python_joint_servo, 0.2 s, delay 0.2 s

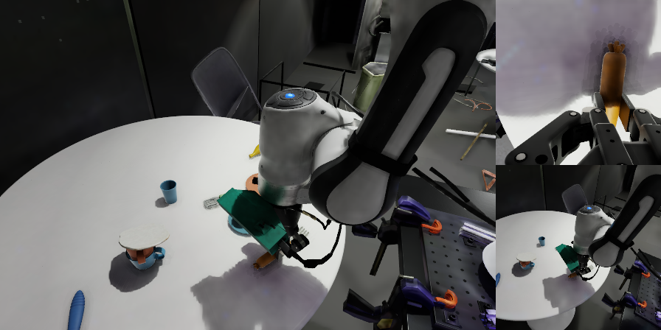R joints 12 22 -1 -142 3 165 129, 459 80 22, 1 0 -100, 85 -52 1, 21. Camera 390 455 533, 27 -75 -60, -94 -33 0
arm.servo_j([0.202, 0.392, -0.017, -2.484, 0.056, 2.875, 2.259])
arm.gripper.move(0.021)

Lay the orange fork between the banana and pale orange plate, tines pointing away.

arm.servo_j([0.038, 0.332, 0.017, -2.471, -0.017, 2.796, 1.785])
arm.gripper.move(0.000)
